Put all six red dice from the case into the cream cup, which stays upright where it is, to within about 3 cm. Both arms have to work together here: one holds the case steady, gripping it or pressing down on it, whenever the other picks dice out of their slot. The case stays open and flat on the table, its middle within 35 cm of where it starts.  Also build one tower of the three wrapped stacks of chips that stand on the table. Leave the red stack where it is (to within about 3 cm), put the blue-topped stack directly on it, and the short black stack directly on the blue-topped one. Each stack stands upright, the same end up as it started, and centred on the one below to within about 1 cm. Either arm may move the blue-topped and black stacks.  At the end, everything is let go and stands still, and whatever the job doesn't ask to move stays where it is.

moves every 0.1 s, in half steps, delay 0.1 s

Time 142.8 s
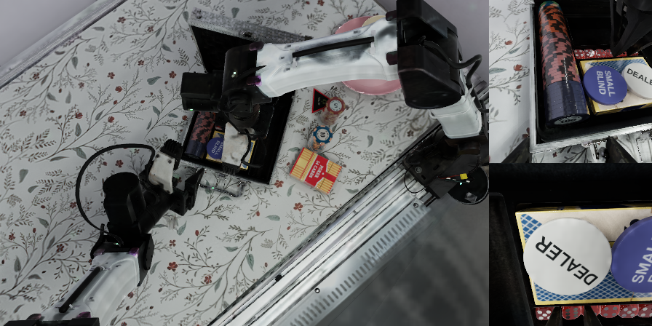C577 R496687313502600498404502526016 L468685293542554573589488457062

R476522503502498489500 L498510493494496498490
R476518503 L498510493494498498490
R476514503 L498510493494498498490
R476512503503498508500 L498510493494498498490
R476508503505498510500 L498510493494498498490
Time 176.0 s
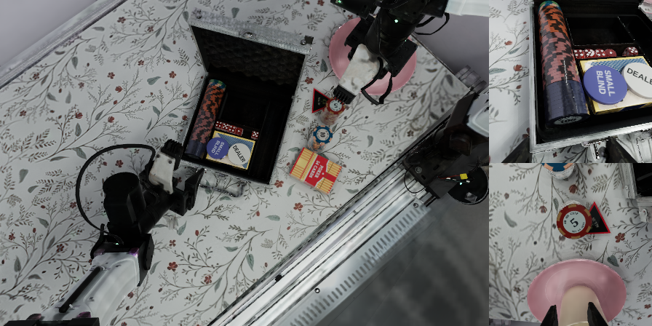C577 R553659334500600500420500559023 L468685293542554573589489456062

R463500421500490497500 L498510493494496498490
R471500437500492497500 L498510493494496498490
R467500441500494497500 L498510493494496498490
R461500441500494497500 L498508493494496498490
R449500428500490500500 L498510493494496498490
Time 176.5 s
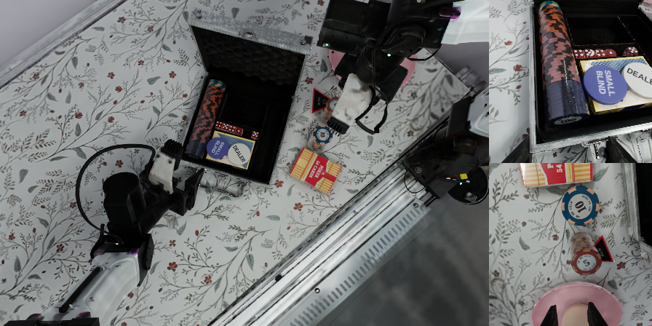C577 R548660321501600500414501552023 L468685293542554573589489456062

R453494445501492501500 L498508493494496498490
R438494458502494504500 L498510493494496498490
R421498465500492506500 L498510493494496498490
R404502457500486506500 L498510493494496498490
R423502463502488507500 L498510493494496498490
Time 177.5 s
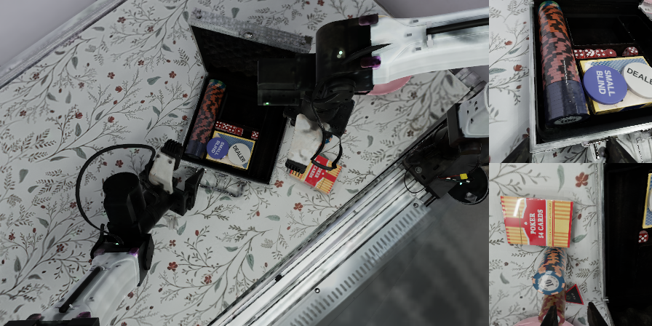C577 R526664308503600500407503536023 L468685293542554573589489456062

R416512511502484507500 L498510493494496498490
R398516516502482510500 L498508493494496498490
R420516515502488507500 L498510493494496498490
R436530515502490507500 L498510493494496498490
R447534514503492508500 L498510493494496498490
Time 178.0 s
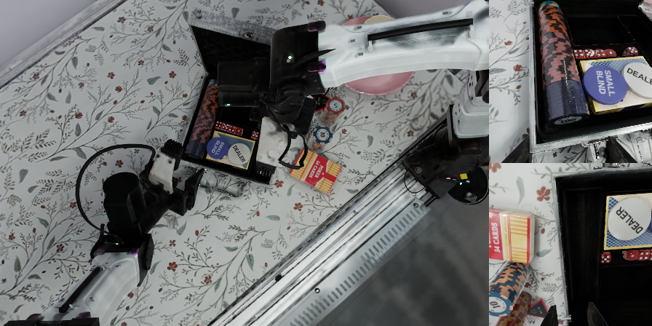C577 R513669309502600500404502529023 L468685293542554573589489456062

R443538513502494510500 L498510493494496498490
R446534513502496510500 L498508493494496498490
R454532513502498510500 L498510493494496498490
R459524509502498510500 L498508493494496498490
R466522508502498510500 L498510493494496498490
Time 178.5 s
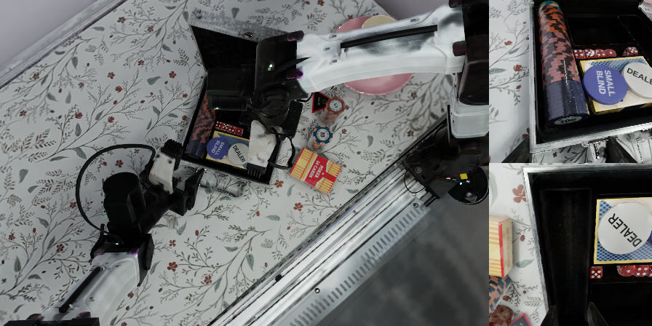C577 R508676310501600500404501527023 L468685293542554573589489456062

R473524506503498505500 L498510493494496498490
R482526505 L498510493494496498490
R488530505 L498510493494496498490
R492532506 L498510493494496498490
R493534505 L498508493494496498490
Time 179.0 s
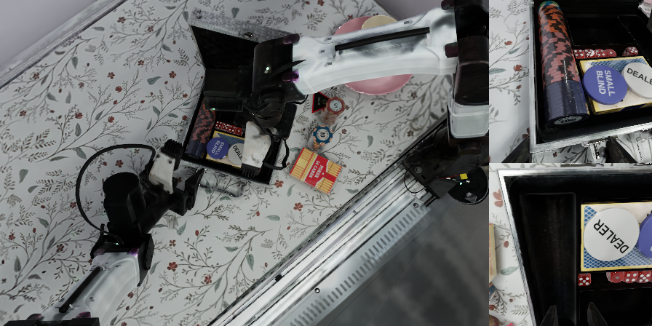C577 R505678311498600500403498526023 L468685293542554573589489456062

R493532505 L498510493494496498490
R493524505 L498510493494496498490
R493518505 L498510493494496498490
R493514505 L498508493494496498490
R495514506 L498510493494496498490
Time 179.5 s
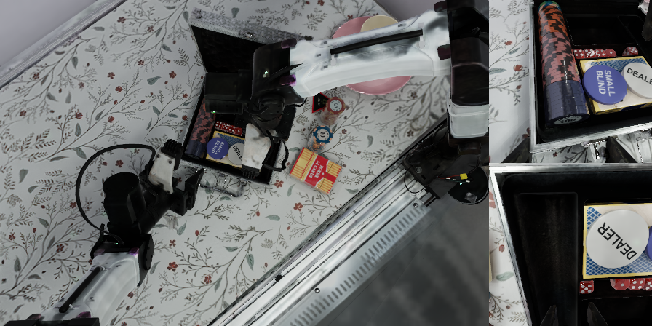C577 R505680311498600500403498526023 L468685293542554573589489456062

R496514504 L498508493494496498490
R496512504 L498510493494496498490
R498508506 L498510493494496498490
R499502504 L498508493494496498490
L498508493494496498490
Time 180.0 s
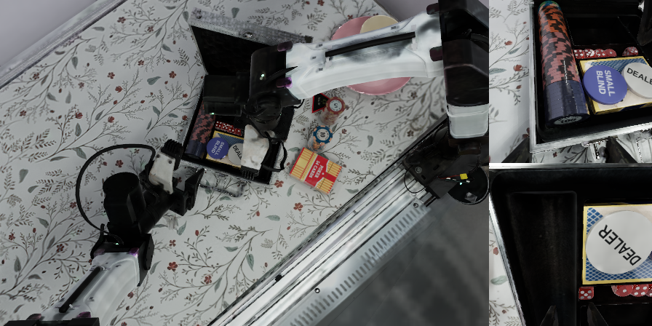C577 R505682311499600500403499526023 L468685293542554573589489456062

L498508493494496498490
L498510493494496498490
L498510493494496498490
L498510493494496498490
R500504500 L498508493494496498490
R500510500 L498510493494496498490
R500516500 L498510493494496498490
R501522501 L498510493494496498490
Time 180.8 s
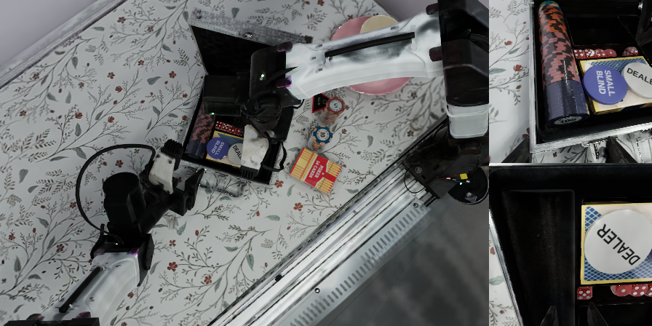C577 R504683311498600501403498526023 L468685293542554573589489456062

R500520500 L498510493494496498490
R500518500 L498508493494496498490
R500516500 L498510493494496498490
R500516500 L498510493494496498490
R503520500 L498510493494496498490
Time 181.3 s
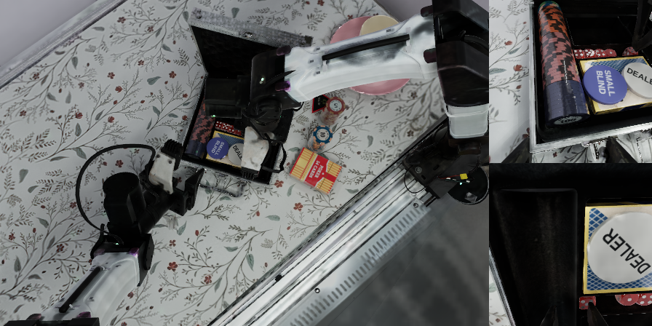C577 R505685311498600501403498525023 L468685293542554573589489456062

R503522500 L498508493494496498490
R501518499 L498510493494496498490
R500512500 L498508493494496498490
R500510500 L498510493494496498490
R500510500 L498510493494496498490
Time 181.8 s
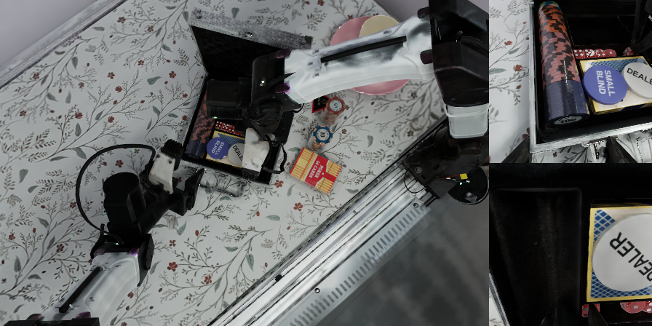C577 R505687311498600501403498525023 L468685293542554573589489456062

R500510500 L498510493494496498490
R500510500 L498508493494496498490
R500510500 L498510493494496498490
R500510500 L498508493494496498490
R500510500 L498510493494496498490
R500510500 L498510493494496498490
R500508500 L498508493494496498490
R500508500 L498510493494496498490
R500508500 L498510493494496498490
R497508500500500500483 L498510493494496498490
R494508500500500500483 L498510493494496498490
R497508500500500497490 L498510493494496498490
R503508500 L498508493494496498490
R506508500498500496540 L498508493494496498490
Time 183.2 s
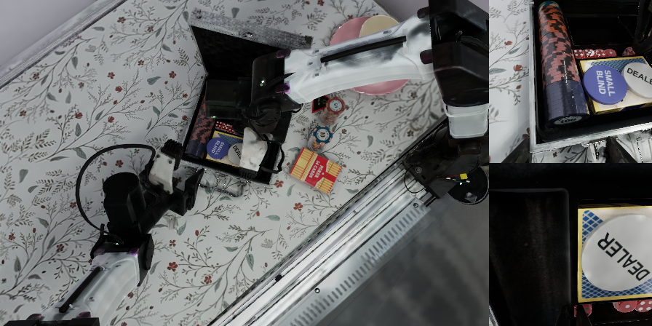C577 R503687311496600501403496526004 L468685293542554573589489456062

R510508498500500497540 L498510493494496498490
R508508497500500500532 L498510493494496498490
R505508497502500504506 L498510493494496498490
R508506497 L498510493494496498490
R510506495 L498510493494496498490
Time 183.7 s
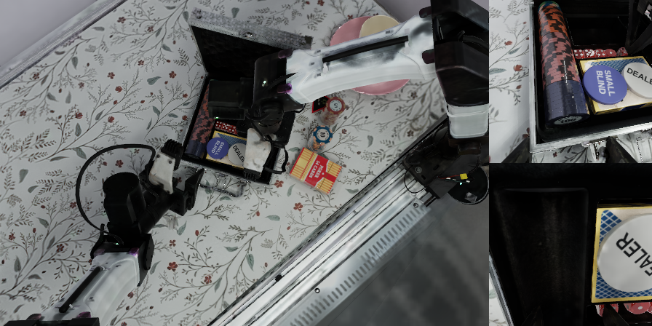C577 R506687311498600500403498525047 L468685293542554573589489456062

R508494497 L498508493494496498490
R505480497501500496500 L498510493494496498490
R504466498501500493500 L498510493494496498490
R503454497500500492500 L498510493494496498490
R487452502498500493500 L498510493494496498490
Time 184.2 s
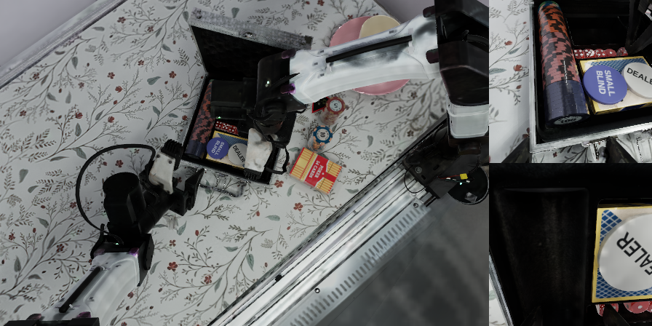C577 R506687311497600500403497525048 L468685293542554573589489456062

R476450506 L498510493494496498490
R476454506 L498508493494496498490
R479460505 L498510493494496498490
R483464504 L498510493494496498490
R480466504 L498510493494496498490
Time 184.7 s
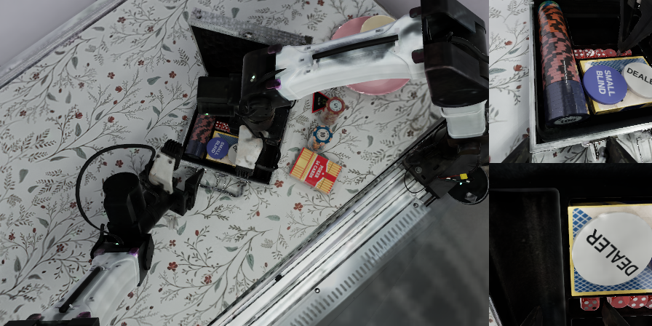C577 R502686312500600500403500526048 L468685293542554573589489456062

R479466505 L498508493494496498490
R482468505500500503512 L498510493494496498490
R480468504500500503512 L498510493494496498490
R479470503500500503508 L498510493494496498490
R482468502 L498510493494496498490
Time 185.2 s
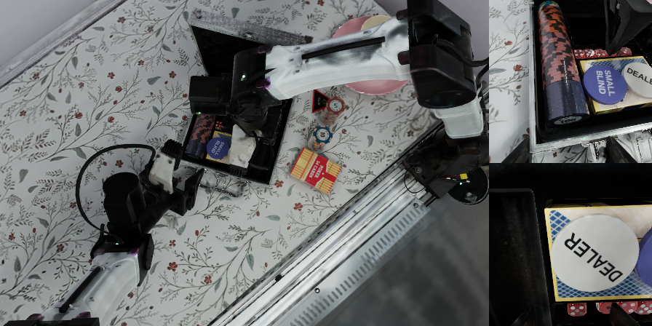C577 R499687313501600500403501526059 L468685293542554573589489456062

R487466502 L498508493494496498490
R490466502 L498510493494496498490
R490466502 L498508493494496498490
R490466502 L498508493494496498490
R492470503 L498510493494496498490
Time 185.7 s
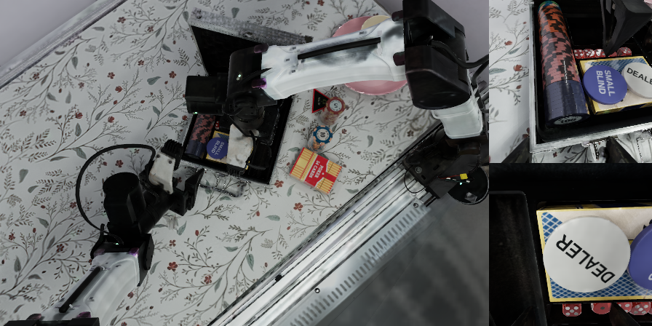C577 R498686313501600500403501526059 L468685293542554573589489456062

R497478503 L498508493494496498490
R503484500 L498510493494496498490
R503486500 L498508493494496498490
R499488499 L498510493494496498490
R496488499 L498510493494496498490
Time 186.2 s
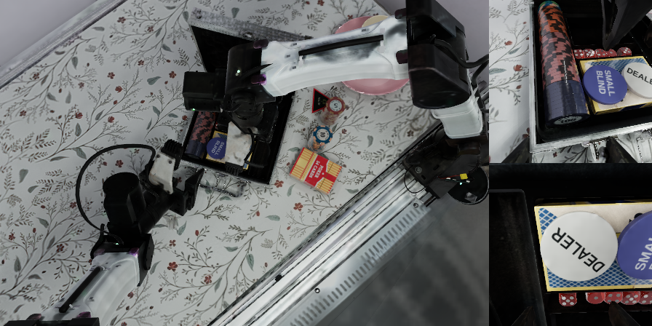C577 R498684313502600500403502526059 L468685293542554573589489456062

R496488499 L498510493494496498490
R496490499 L498510493494496498490
R496490499 L498510493494496498490
R496490499 L498510493494496498490
R497494500 L498510493494496498490
L498510493494496498490
